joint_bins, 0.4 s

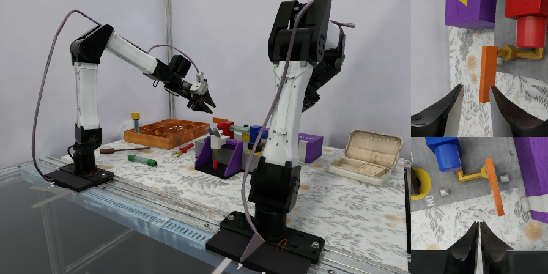R joints -2 104 94 -61 -45 -64, 398 -219 193, 27 70 -66, 94 -34 2, 3. L joints -17 95 65 -5 38 77, 428 101 182, 46 -76 -47, -67 4 -74, 27. Camera -482 -471 350, 81 53 -26, 55 -84 -1

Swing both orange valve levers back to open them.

136 156 159 129 151 149 7 130 160 195 64 122 98 26
